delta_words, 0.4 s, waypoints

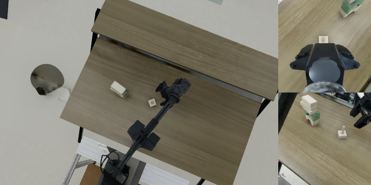R 92 1250 210, -49 86 -16, -32 0 95, 51. Camera 1330, 0 98 18, 100 0 0

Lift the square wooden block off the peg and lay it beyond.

R left 6 down 17 near 4 tipnear 1 ccw 1 tipleft 3
